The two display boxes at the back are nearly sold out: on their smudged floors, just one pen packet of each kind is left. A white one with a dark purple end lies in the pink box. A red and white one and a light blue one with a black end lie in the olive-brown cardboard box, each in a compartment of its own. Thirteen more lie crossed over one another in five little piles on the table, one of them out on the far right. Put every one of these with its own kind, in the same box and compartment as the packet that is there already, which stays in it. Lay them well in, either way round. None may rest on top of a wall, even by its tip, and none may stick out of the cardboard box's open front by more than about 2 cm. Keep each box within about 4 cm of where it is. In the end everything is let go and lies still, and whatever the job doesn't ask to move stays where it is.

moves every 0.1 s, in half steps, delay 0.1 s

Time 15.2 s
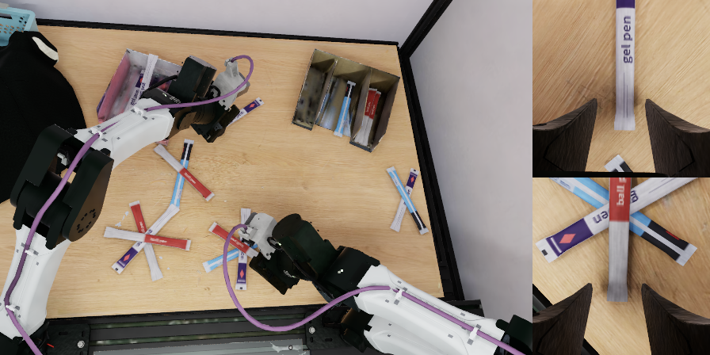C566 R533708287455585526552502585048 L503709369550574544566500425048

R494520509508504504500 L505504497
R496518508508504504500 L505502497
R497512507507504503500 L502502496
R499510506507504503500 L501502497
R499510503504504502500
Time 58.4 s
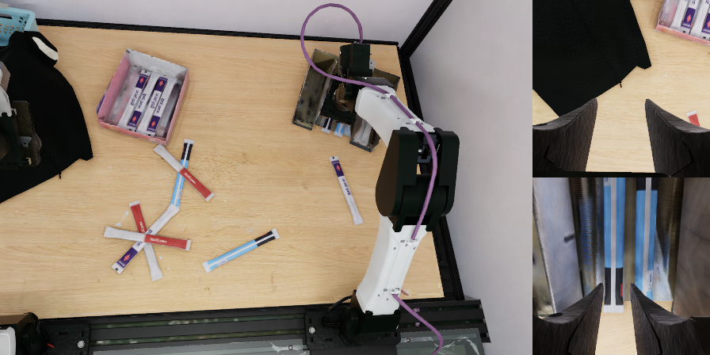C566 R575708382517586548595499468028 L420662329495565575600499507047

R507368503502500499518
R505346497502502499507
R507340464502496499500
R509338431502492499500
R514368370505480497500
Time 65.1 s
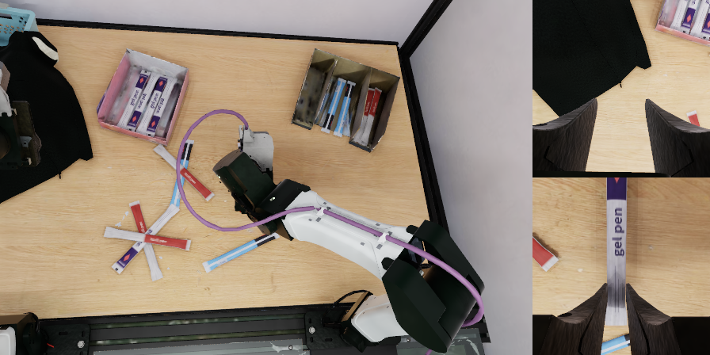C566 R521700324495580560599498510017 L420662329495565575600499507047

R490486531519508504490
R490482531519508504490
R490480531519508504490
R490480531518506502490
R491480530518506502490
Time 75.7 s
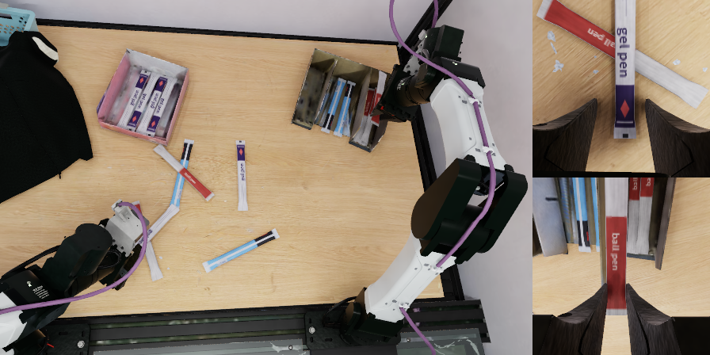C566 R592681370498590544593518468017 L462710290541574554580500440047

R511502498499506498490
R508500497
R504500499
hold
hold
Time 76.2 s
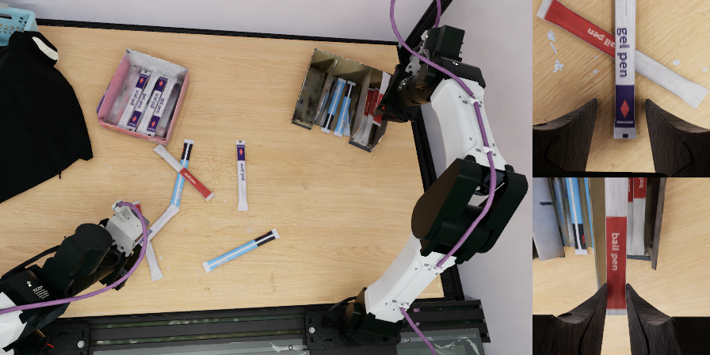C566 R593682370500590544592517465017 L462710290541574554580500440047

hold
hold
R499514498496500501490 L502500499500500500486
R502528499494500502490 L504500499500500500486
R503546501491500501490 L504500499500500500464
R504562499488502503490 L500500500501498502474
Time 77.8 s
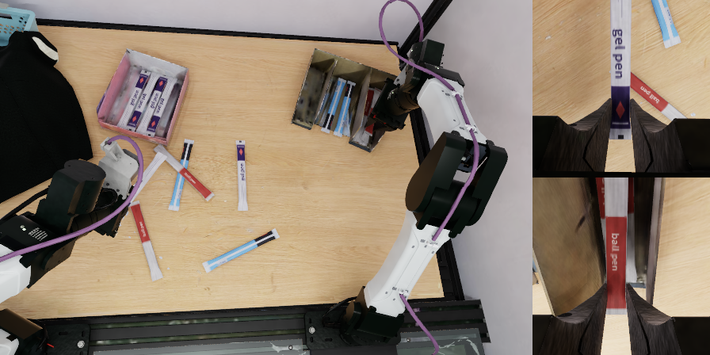C566 R596701373499595533591515461017 L459690314530574561589501455017

R498494508503498501506 L480464650489486502490
R497496507 L478480654491484501490
R497488507 L479480663494482499490
R497478507 L478476669499480498490
R497452507501498502514 L479472659501480497490
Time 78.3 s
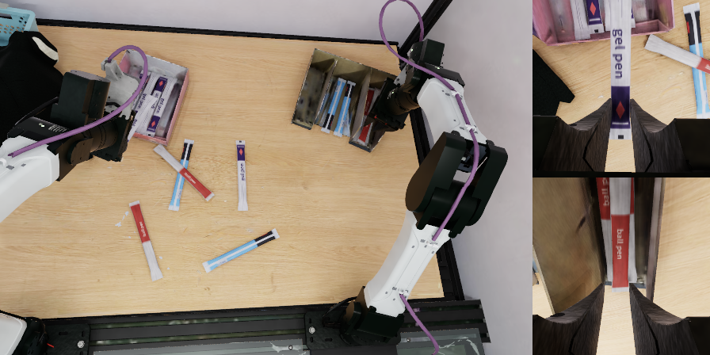C566 R596700374499594533591515461024 L455687342520579558594501467017

R497430502499498503514 L477472645501480497490
R493412490497496502521 L479486598501484497490
R489408481494494502511 L482498560499488498490
R464408450491474501508 L487512523499492498490
R444406427492452498500 L493516514
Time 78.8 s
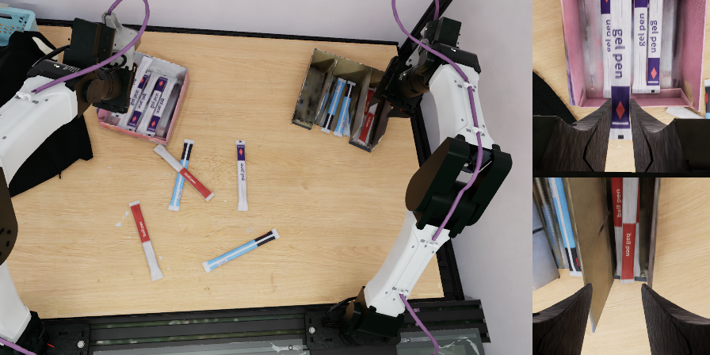C566 R597686378500592538591516462048 L452689368514580558597500477017

R409412393497418495500 L494508516
R378400372506392494500 L495506518506498498490
R357416358512372497500 L494502516506498498490
R354436357516364499500 L494500516506498498490
R362468359517362501500 L494496513506498498490
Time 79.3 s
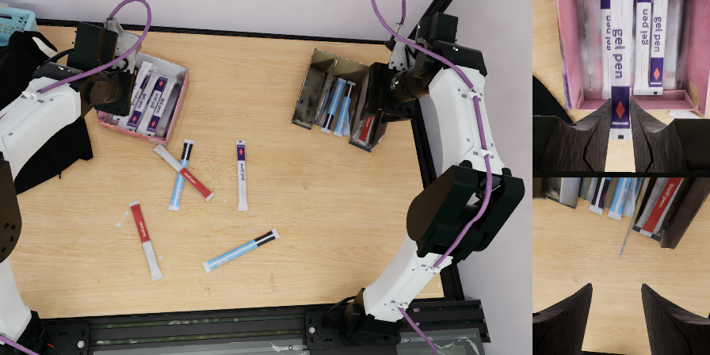C566 R582673361486593535599511509048 L452692368513581557598500478017

R368490357516362502500 L494494513506498498490
R369506359516360506500 L494494513506500498490
R368512357517360511500 L496492512506500498490
R370546353516360513500 L495494511
R373576349514362517500 L496496508
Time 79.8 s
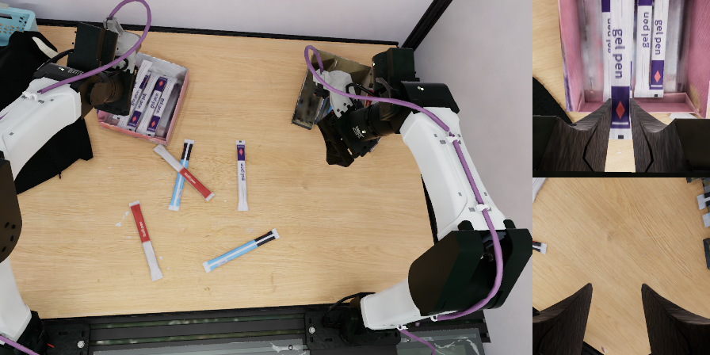C566 R559674337463591521562507578048 L452692369513580559598500478017

R375604350512364521500 L498496504
R376614362515364526500
R384612380514374529500
R391606390514382532500
R417582426510414529500
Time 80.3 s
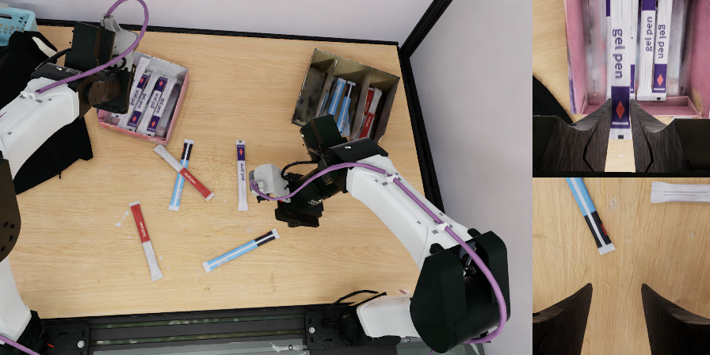C566 R538695309454588486486508599048 L451691370513579560598500479017

R441570448507440524500
R466546470503466519500
R478532478501480516500
R483524478496488512500
R487524470492490510500
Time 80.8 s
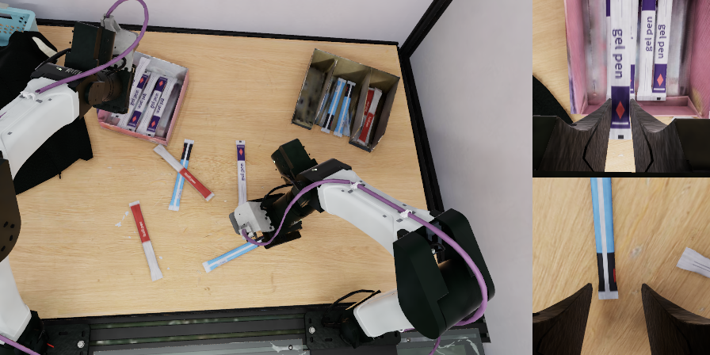C566 R530707304453585478457499590048 L451691370513579560598500479017

R491520468490492507500
R491516465490492507500
R493510464487494506500
R494508463487494506500
R495506460487494506500
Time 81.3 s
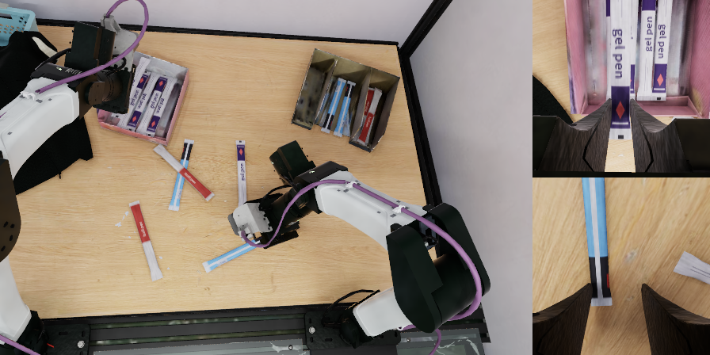C566 R529709305452585479456497590048 L451691370513579560598500479017

R495506460487494506500
R495504460486494504500
R496504462486494504500
R498504465488494503500
R500504471491496501500
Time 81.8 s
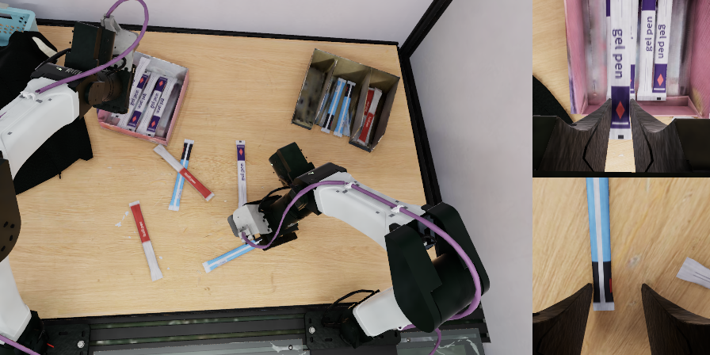C566 R528710303450584477455498589048 L451691370513579560598500479017

R501500483494498502500
R502498492
hold
hold
hold
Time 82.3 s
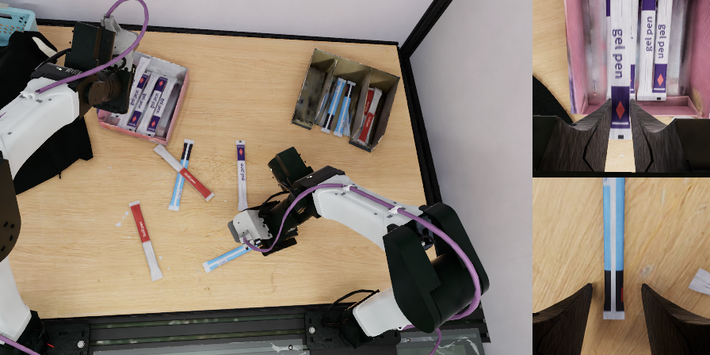C566 R528710301450582473453500588048 L451691370513579560598500479017

R502498503
R501498504
R501498504
R501498504
R501498504
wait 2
R500502500500500500485 L501518509491500501490
R500504500500500500485 L502536518482502502490
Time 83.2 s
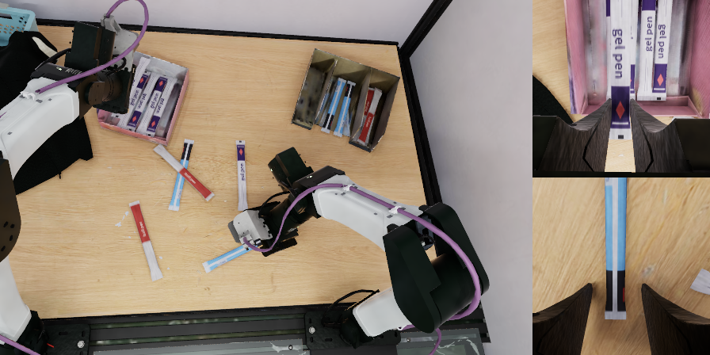C566 R528710300450582473453501588046 L451691369513579560598500479017

R500504500500500500464 L507552529482502502490
R500502500500500500474 L508570533483502504490
R500502500500500500483 L503578512493502500490
R500502500500500500493 L502570503505502497490
R505490504500506500493 L503552501518502495490
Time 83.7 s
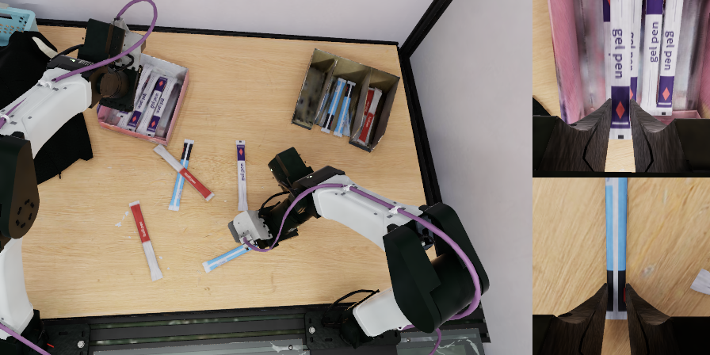C566 R528710300450582473453501588017 L452699374512584554598500478017

R507478507500510500493 L503540505526502492490
R526438528499538498490 L506510516529502493490
R544398548501562497490 L507490517526502492490
R562362574502592496490 L507490517520502494490
R571346592502608496490 L506490516514502496490
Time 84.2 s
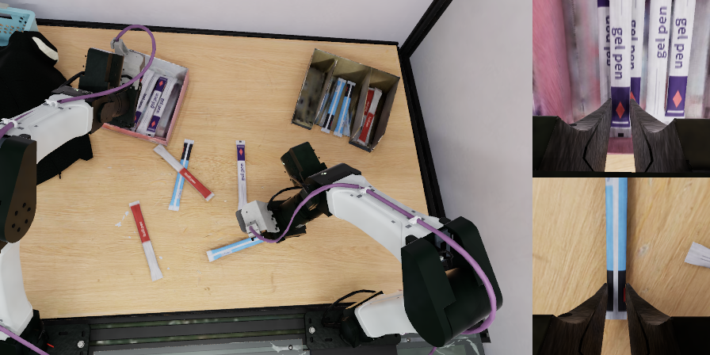C566 R533703304446582481469501595017 L451709372513579560598500478017

R582358597497618492490 L503492512509502496514
R589376597491624489490 L503492508508502497510
R591420603486626490490 L503492508508502497508
R590450613489630491490 L503492505505500497500
R590480627489632491490 L502482503
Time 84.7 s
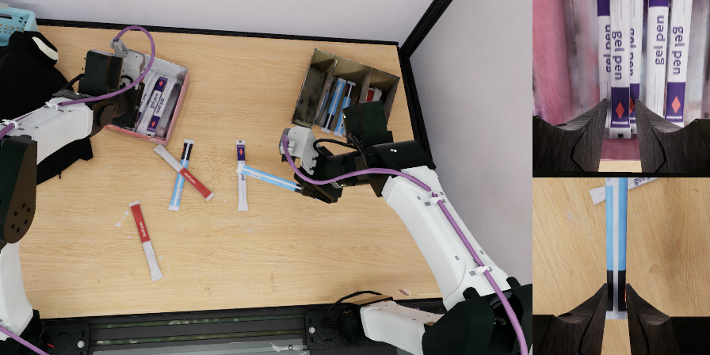C566 R547678322447582520536501593017 L452709373515576563597500478027

R588492650494634492490 L501470502
R588492675502634492490 L511430495502498499519
R588486689508636490490 L523390487502498499519
R589480701511638491490 L561354462503492498517
R589478705512638489490 L594330447506486498500
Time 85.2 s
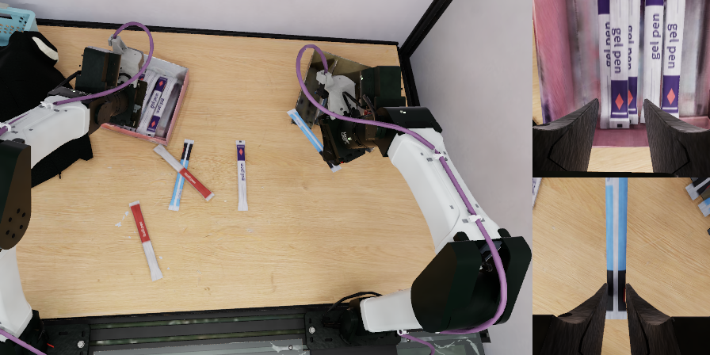C566 R561679345476589538589505545017 L452703371515576563597500478045

R587488692513632491490 L628358422504480499500
R585502670511624491490 L637396406498476501500
R568518613507596493490 L624454400492468503500
R554530570506572491490 L611490399491462504500
R542532530504546492490 L605518401493458504500
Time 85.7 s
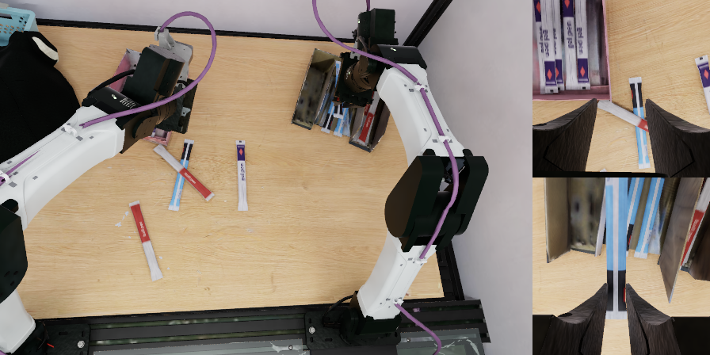C566 R570681375505589546599502486017 L480679358517572567597498477048

R532526522508530490490 L605530408498458504500
R527520523511520491490 L609562418501456504500
R526524521511516491490 L612598423502456506500
R526516524511514491490 L602630427501458509500
R523506528512514489490 L587638432501460509500
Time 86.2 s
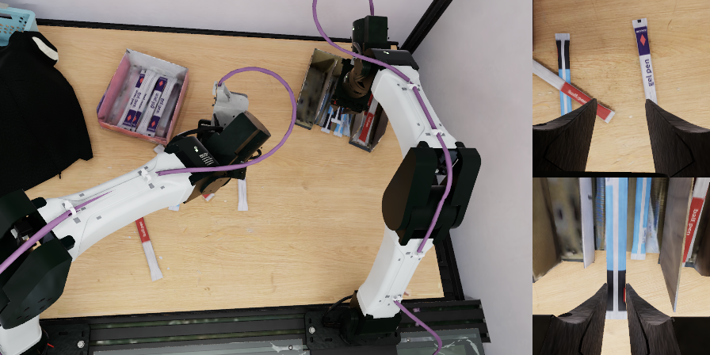C566 R572688375511590541596501472017 L509688336508575566600497491048

R524498529513514491490 L553604460504466507500
R524498529512512489490 L527566487508470504500
R523500528511512491490 L498536511509474503500
R523500528511512491490 L490524521511480505500
R521498524511510491490 L489526517509486506500
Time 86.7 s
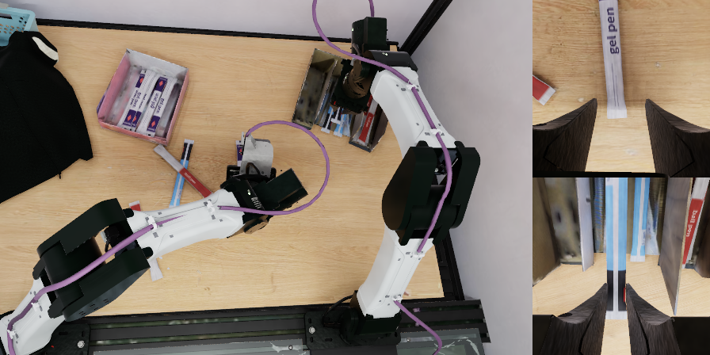C566 R572689376512590542595501470017 L521706325500577564600498501048

R518496519510508493490 L488530515508488509500
R512492514507506496490 L488530515508490509500
R506496506 L486530512507490510500
L486526512507492510500
L485524510507492510500
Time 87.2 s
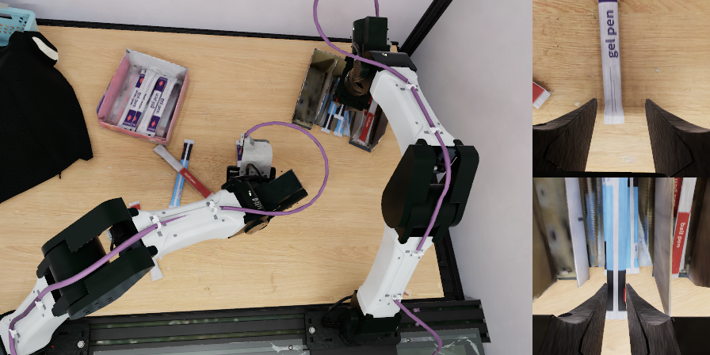C566 R575689379518587545594499466017 L521708326500576565600497503048

L484522508507492510500
L481524508505492511500
L480524506505492511500
L480524506503492512500
L482522505503492512500
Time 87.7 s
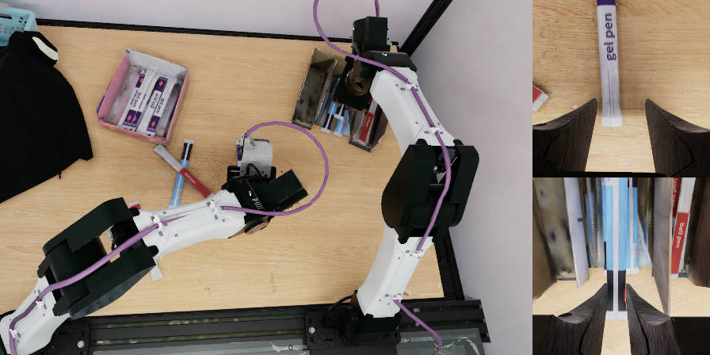C566 R575689379518587545594499466017 L522708327500575566600497504048

L485516503501494509500
L491504501502496506500
L494502499
L496502498
L498502497
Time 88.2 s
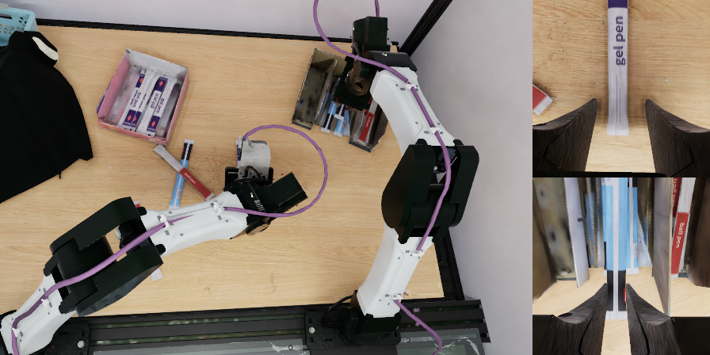C566 R575689379518587545594499466017 L520710328495573568600500508048

L497504495
L497504495
L497504495
L497504495
L498504497
L498502497
L499502496
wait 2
R499512498 L499508498
R499528498 L496516498
R497546499502498499490 L496520498499502498485
R497562499 L492524496498502501485
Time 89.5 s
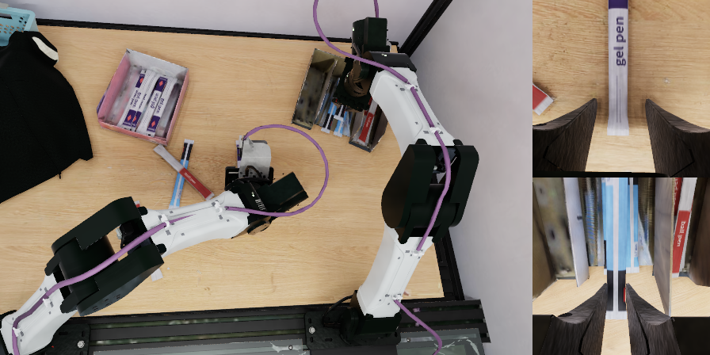C566 R575690378518588545594499466017 L520710328494573568600501508046

R498566511506498498490 L491520494498502501464
R501564523509498499490 L487514494497502502474
R503562537512498499490 L486512493495502503483
R507562539509498499490 L486508493495502503492
R507552536509498499490 L479498497495502503492
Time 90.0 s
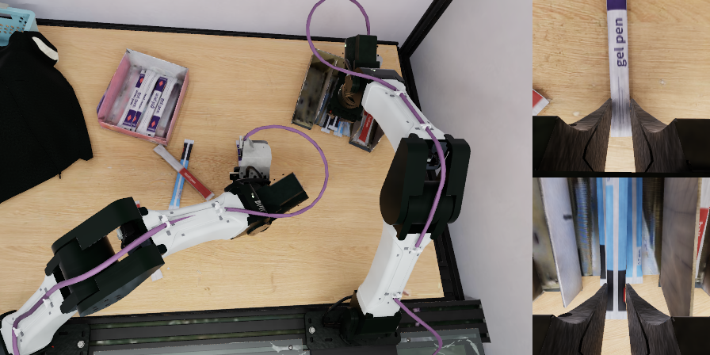C566 R575701379518588544594499466017 L521710329495572569600499508017

R509540532506498498490 L472486502495504503492
R509522525506498498490 L438444522493508504490
R506510520506498498490 L407404545492512503490
R504506514506498498514 L378360572493516500490
R503506512504498499510 L374324592499520491490
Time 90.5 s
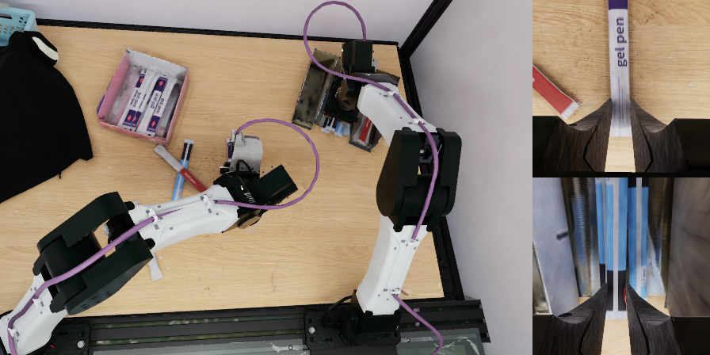C566 R576707381518587545594499466017 L511708331492576565600506505017

R503506512504498499508 L380310595501526487490
R503506512 L383318588501532487490
R504498509 L384364582497534492490
R503488508 L390396583499536491490
R501454504502500499514 L391436585501538490490
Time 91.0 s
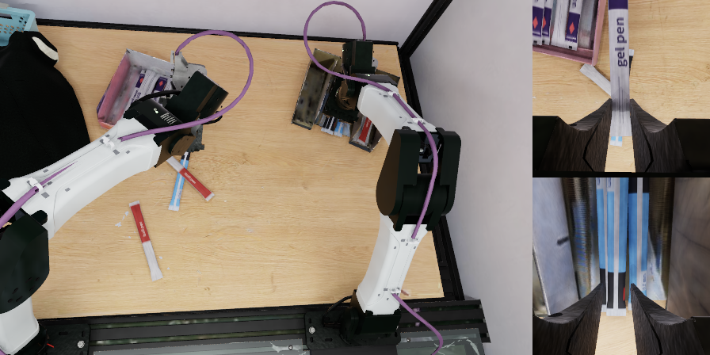C566 R576707382517587547594499467026 L485683348497578562600504500017

R501424504502500499514 L393462584502538489490
R497396502502500499519 L405490585507538488490
R494378494502498499509 L419518588511536488490
R463372467500486500507 L457530577514532488490
R435366442500474500500 L486532562517526489490
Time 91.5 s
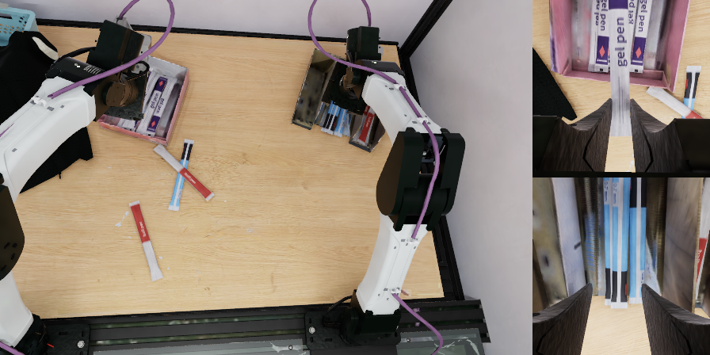C566 R576698385517586547594499467048 L457685361504584554599503487017

R390378415502456499500 L512524543517522489490
R348398399504442499500 L522514536518516488490
R329438381503432501500 L520502537521512488490
R328470377500430500500 L516500535521508488490
R337484385503430501500 L515492533519506489490
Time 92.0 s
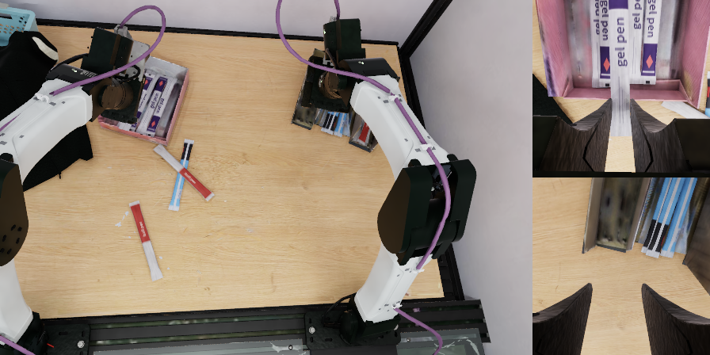C566 R554682370503586551600499495048 L455694364509585553598502480017

R341482395507432503500 L515484533519506489490
R337484400511432505500 L515478533518506491490
R335488401512432507500 L514476532517506489490
R337524400512432507500 L513478530515504490490
R338558399510434508500 L513478530515504490490
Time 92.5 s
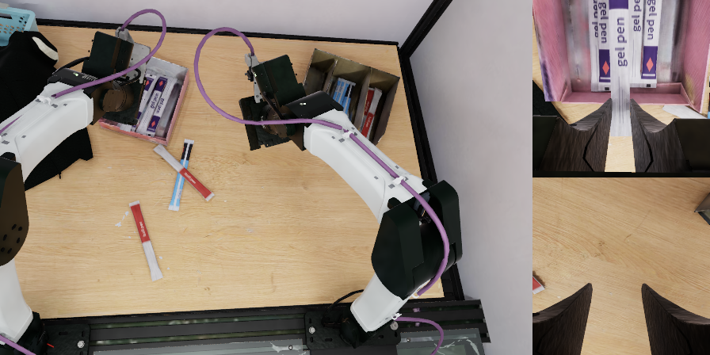C566 R526685351484587547594498534048 L455695364510584554598502479017

R350586405508438509500 L511480527515504490490
R355598416509442511500 L507480524514502493490
R391586448508458509500 L502484518511502495490
R423572467507472507500 L499488510506500498490
R459540489506486508500 L501490504
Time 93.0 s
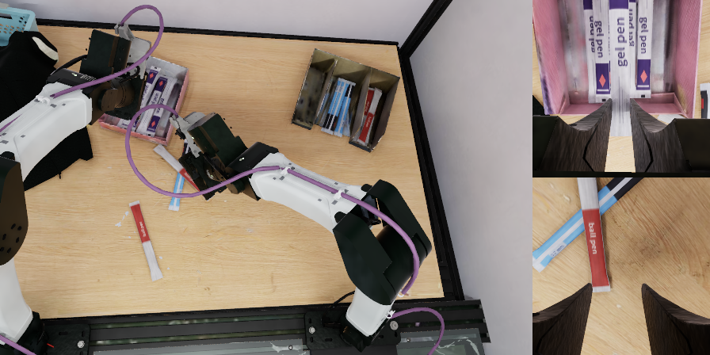C566 R498704331465586537572499569048 L457694367514580558597499477017

R474520501507492510500 L500492500
R484516501506496508500 L499494498
R488520496503496505500 L499494498
R493522493 L499494498
R494518492 L499494498
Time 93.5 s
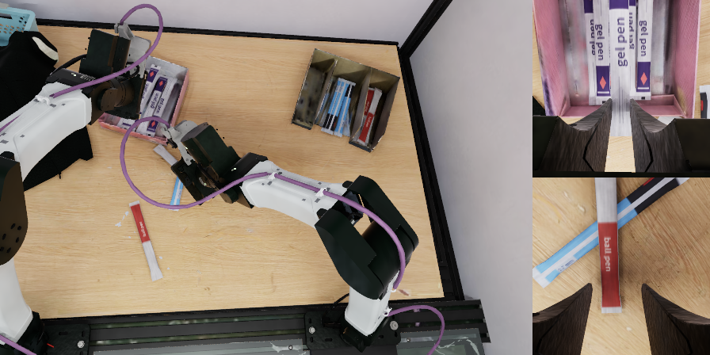C566 R494708332461583539569499572048 L457694368515580559597499477017

R497512492 L499494498
R497508492 L499494498
R499506491 L499494498
R499506488 L499494498
R499508488 L499494498
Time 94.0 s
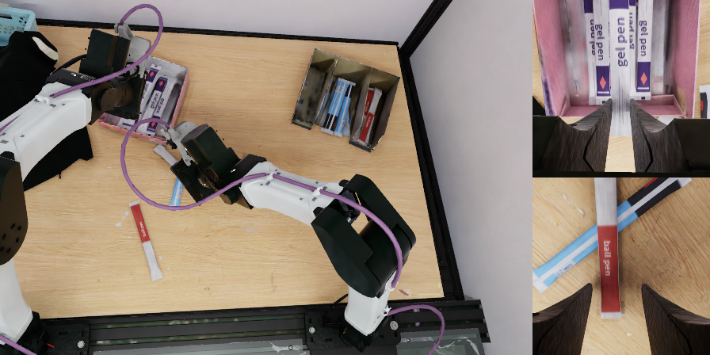C566 R494709332460583539569499572048 L457694368515580559597499477017

R501506490 L499494498
R498502494 L499494498
R497500495 L499496498
R496498498 L499496498
R498498497
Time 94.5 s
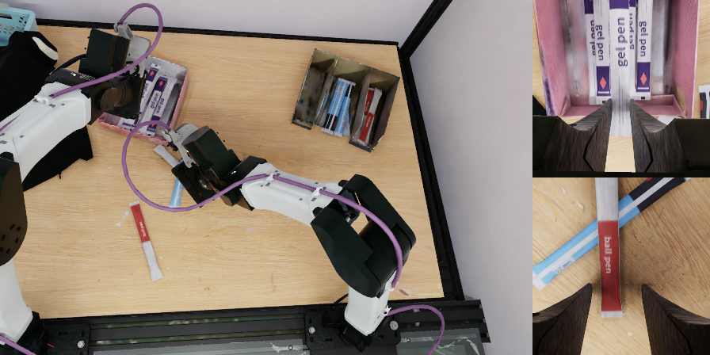C566 R494711331460583539569499572048 L457693368515579559597499477017

hold
hold
hold
hold
hold
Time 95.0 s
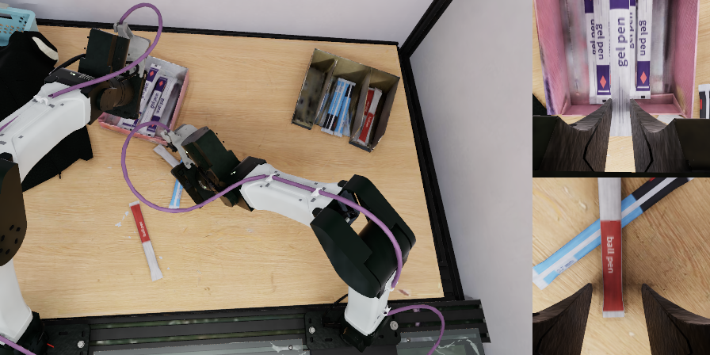C566 R494711331460583538569499573048 L457693368515580559597499477017

hold
L503516508494502502490
L506532516485502503490
L509546528485502503490
L510564537488502503490
L504584517494502502490
L501588502503502501490
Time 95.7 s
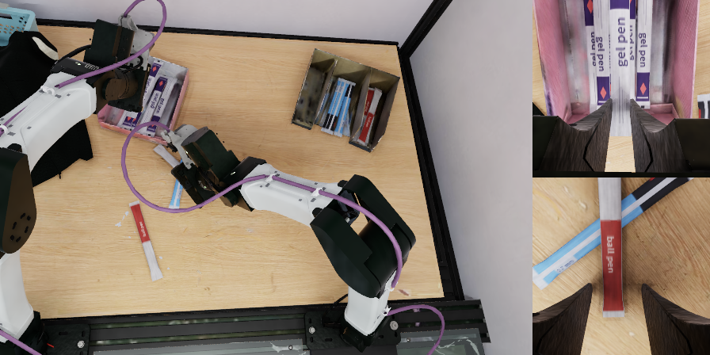C566 R494711331460583538569499573048 L458695372514581557597499477017

L501574502515502497490
L502562503521502496490
L505532518527500494490
L508508523527500494490
L508498523521500496490
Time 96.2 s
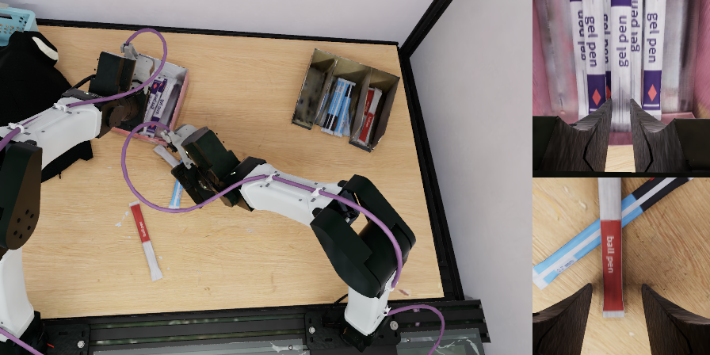C566 R494711331460583538569499573048 L457708368515579559597499477017

L507492522515502497490
R500500500500500500485 L507492517511502498514
R503500501500500500485 L506494513508502497510
R503502501500500500464 L505496511506502498508
R502502499500500500474 L505498511506500498500
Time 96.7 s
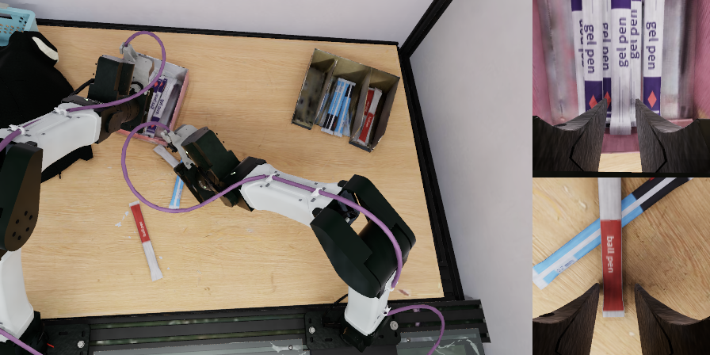C566 R494711331460583538569499573030 L457708370516576563597499477027

R502500499500500500482 L504490509
R502500499500500500493 L503484505
R502488499500500500493 L497454495502500499515
R502478499500500500493 L491420489502498499515
R502442499 L468386463503492501518
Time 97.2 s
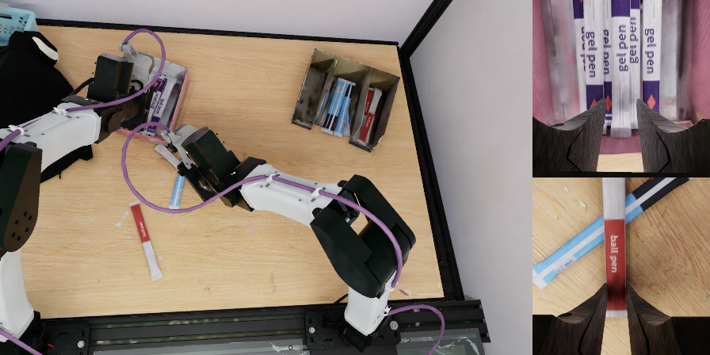C566 R494711331460583538569499573017 L457705371516574565597499477035

R503406501 L447366442504488499508
R498370504 L417366411504480499505
R489346509 L396384384500476500500
R505346511501504502490 L387404371494472502500
R526360507496508498490 L388414368491472501500
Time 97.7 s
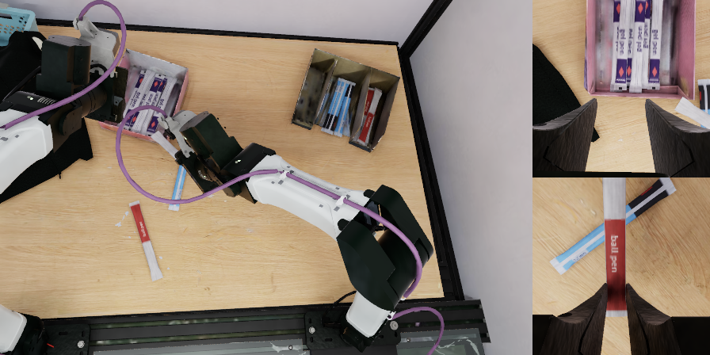C566 R493694332459582540569499573017 L447676360513566574599499483048

R580386519489522495490 L390438369490470499500
R624404535485536496490 L393460365490472499500
R672436556483554497490 L405500376487474499500
R689458566483562499490 L419522390484478498500
R688476565482564502490 L448542426484486498500
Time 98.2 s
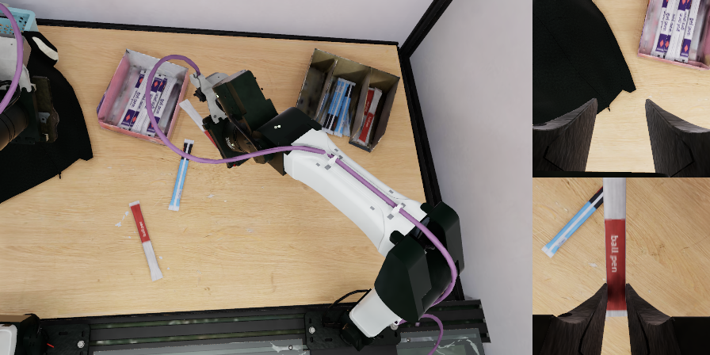C566 R510676339466584543580501560017 L425657338499560580600499502048

R684490560483564504490 L471552452482494498500
R682496556483564507490 L493546476483500497500
R679496556484564508490 L501538487486502497500
R676494555485564510490 L503528491488502496500
R673490560486562512490 L503526493489502498500
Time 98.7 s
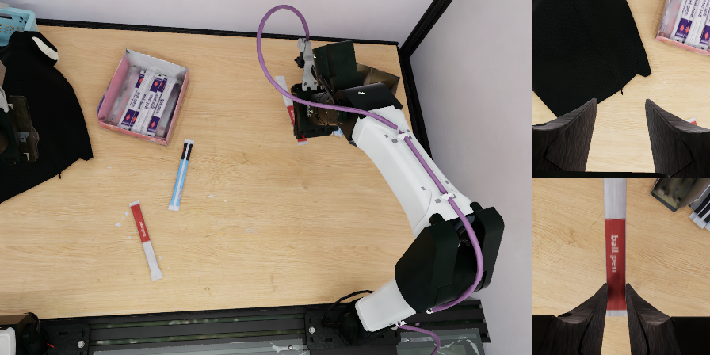C566 R548675353484587547598506521017 L419660331494562578600500508048

R671492568489562512490 L503524493489502498500
R671504568487562513490 L503524493489502498500
R661510561486560514490 L503524493491502497500
R649510554487556516490 L502522496491502497500
R604516536489542512490 L501518497492502498500
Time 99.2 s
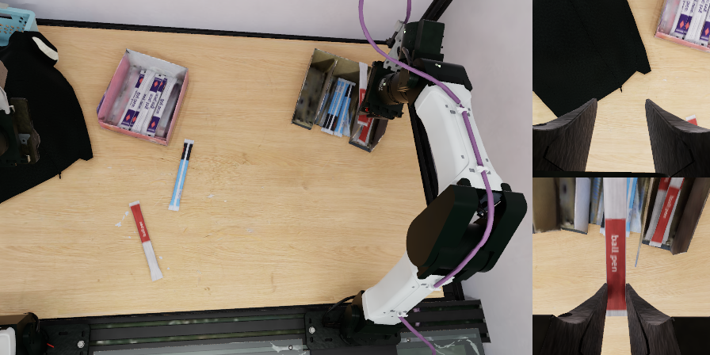C566 R583673367499588548597512480017 L420661330495563577600499507048

R564524520491528511490 L500512500
R526536502491516508490
R506542501493508507490 L498496501
R503540501494506506490 L499494503
R503542501496506505490 L499494503
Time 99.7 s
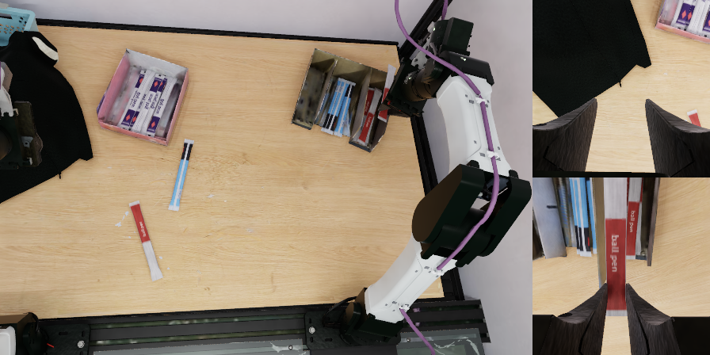C566 R594677370502589546593515466017 L420664329496567574600499507048

R503532505498504504490 L499494503
R506522508 L499494503
R505514511 L499494503
R506512508 L499494503
R504514507 L499494503
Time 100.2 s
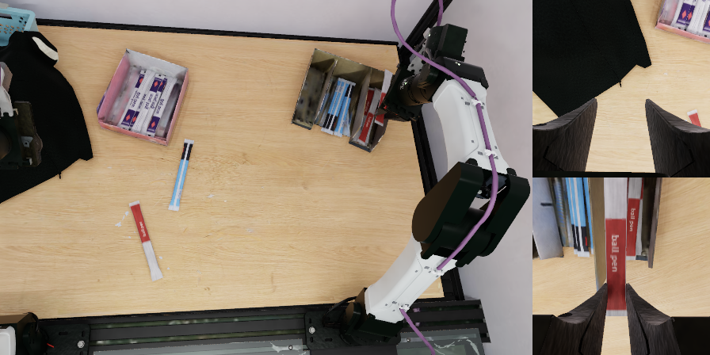C566 R594680370502589545593515466017 L420664329496567574600499507048

R503514505 L499494503
R502512503 L499494503
R504506502 L499494503
R504498502 L499494503
R504494502 L499494503
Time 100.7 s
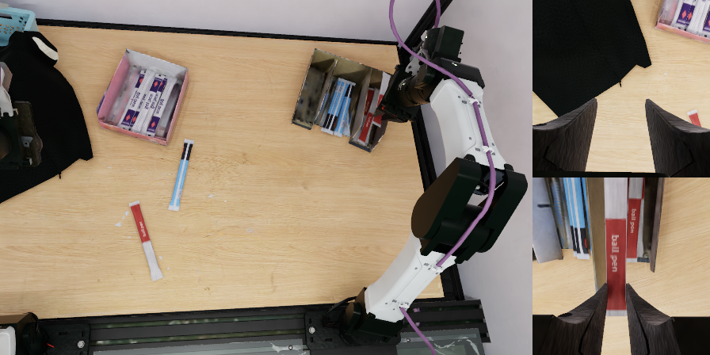C566 R594682370501590544592516465017 L420664329496567574600499507048

R503494501 L499494503
R501494502 L499494503
R501494502 L499494503
R501494502 L501494502
R501494502 L499494503
R501494502 L499494503
R501494502 L499494503
R501494502 L500496500
R501494502
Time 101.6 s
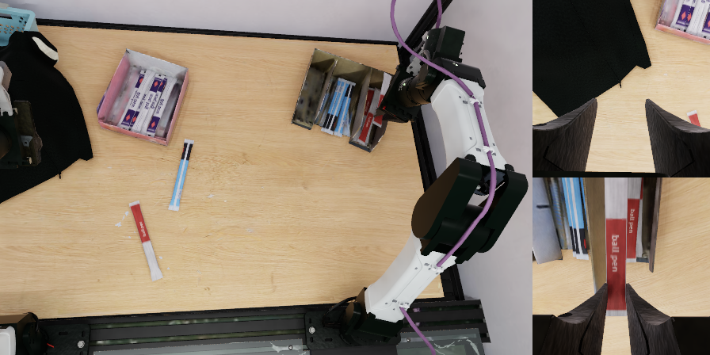C566 R594682370501590544592516464017 L420663330496566575600499507048

R501494502
R501494502
R500496500
hold
hold
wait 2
